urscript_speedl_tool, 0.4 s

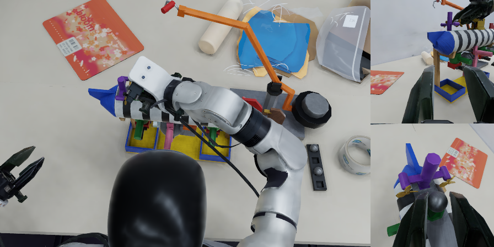R -95 647 454, -70 50 52, 47 -22 85, 20. L -294 703 333, 71 -21 67, 69 0 -72, 28. Camera 893, 0 87 50, 100 0 0

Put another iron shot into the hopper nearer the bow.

speedl(in_tool([-0.009, -0.002, 0.006, 0.00, 0.00, 0.00]), a=5) # right
rq_move(207) # right
speedl(in_tool([0.000, 0.000, 0.000, 0.00, 0.00, 0.00]), a=5) # left
rq_move(168) # left
